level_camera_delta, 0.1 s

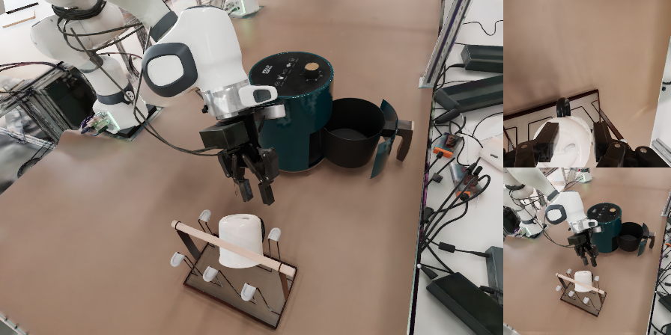R -45 483 333, 16 87 -46, 79 -40 -46, 37. Camera 646, -9 75 65, 99 12 0

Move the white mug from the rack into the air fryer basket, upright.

R494505501498498502501
